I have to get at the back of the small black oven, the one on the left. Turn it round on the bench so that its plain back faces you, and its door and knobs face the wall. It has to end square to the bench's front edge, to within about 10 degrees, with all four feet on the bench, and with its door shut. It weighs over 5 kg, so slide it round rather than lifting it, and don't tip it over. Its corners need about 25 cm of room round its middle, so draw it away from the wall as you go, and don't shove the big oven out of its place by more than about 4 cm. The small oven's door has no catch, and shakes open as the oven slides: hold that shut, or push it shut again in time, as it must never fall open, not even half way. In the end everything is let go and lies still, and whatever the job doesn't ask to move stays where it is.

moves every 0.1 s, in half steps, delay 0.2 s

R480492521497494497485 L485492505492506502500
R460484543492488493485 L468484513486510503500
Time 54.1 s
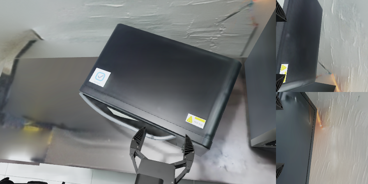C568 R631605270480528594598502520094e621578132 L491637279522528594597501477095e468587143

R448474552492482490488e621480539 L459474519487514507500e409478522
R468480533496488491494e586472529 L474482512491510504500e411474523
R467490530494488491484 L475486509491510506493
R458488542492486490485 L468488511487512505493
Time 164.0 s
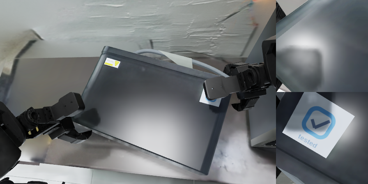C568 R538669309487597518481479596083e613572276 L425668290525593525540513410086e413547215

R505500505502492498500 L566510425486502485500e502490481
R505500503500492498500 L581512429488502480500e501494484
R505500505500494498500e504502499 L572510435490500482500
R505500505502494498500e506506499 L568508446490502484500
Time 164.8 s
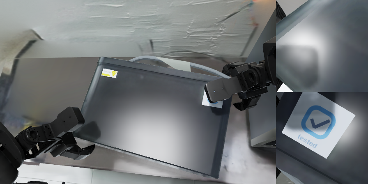C568 R539669310487598518472479594083e613570276 L429668277528593525549509414088e414542211

R505504505500494498500 L571500452492502483500
R505506505500494498500 L572502456492502483500
R507504505502494498500 L575500457494502481500
R505500505502492498500e506506499 L572496456494502481500
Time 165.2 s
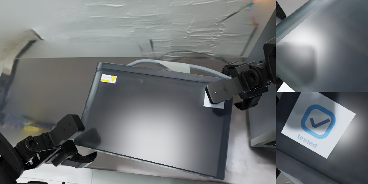C568 R539670310487598517468479593083e614570276 L431668272528592525554507416088e415539209

R503502505500492498500e505510497 L574496453492502481500
R504510501500494498500 L575498459494502481500
R504506501 L571498468494506483500
R506504501 L571494468494506483500
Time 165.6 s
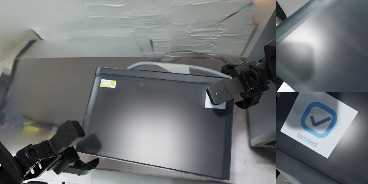C568 R539670311487598517464479591083e614570276 L432667268530592525557504418088e415537208

R504502501500496498500 L571492466494504483500
R504502501 L571492468496504482500
R505500503 L567492479497506484500
R503500503500496498500 L566490482497506484500
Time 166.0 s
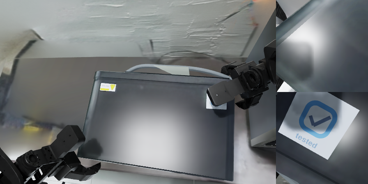C568 R539671311487598517462480590083e614571276 L434667264530592524559502419088e416535207

R503500503e507510496 L566490482499506484500
R503500503502496500500e509512496 L568492483498506482500
R502502498 L568492483498504482500
L566490486499506484500
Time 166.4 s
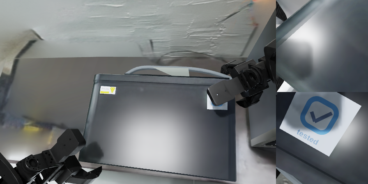C568 R540671311487598517461479590083e614571276 L435667262531592524560501420088e416535207

L565490488499508484500
L562490493499508486500
L562490493499508486500
L562490495499508486500
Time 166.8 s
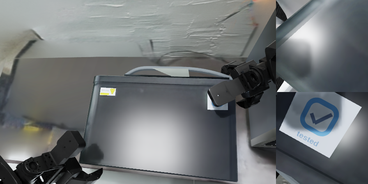C568 R540671311487598517460479589083e615571276 L435667261531592524561500420088e416534206

R500502500 L561490497501508485500
R500502500 L561490497501508485500
R500500500 L500500500500500500500
hold
